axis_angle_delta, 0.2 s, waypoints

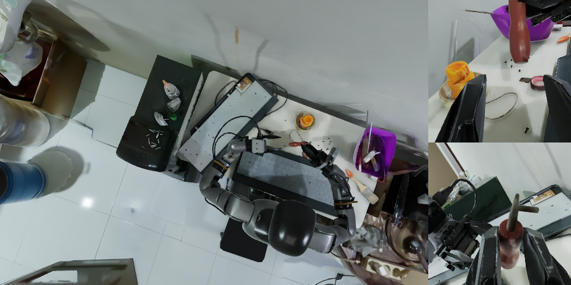R 302 -28 151, 39 92 7, 81 -31 -49, 15. L 281 61 115, 42 -91 -2, -89 -41 -18, 39. Camera 75 248 1243, 10 5 -99, 35 -94 -1

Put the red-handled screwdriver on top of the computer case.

right position: -0.5 1.4 0.0; rotation: 0.71 -0.09 0.70 3.0; gripper: 0.0
left position: -0.7 0.9 0.2; rotation: -0.21 -0.60 -0.78 1.2; gripper: 3.8
